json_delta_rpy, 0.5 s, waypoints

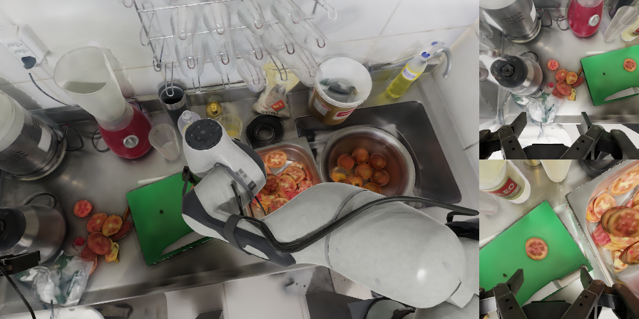R 456 143 381, -1 4 -100, -35 -94 -3, 88. L 313 552 567, 26 -1 -97, 0 -100 1, 88. Camera 222 97 1207, 35 -5 -94, -16 -99 0

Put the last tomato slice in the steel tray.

{"right": {"position": {"x": 20.4, "y": 51.7, "z": -56.5}, "rotation": {"roll": -1.9, "pitch": -0.5, "yaw": 0.6}}, "left": {"position": {"x": 0.2, "y": 0.0, "z": 0.0}, "grip": 0.99}}
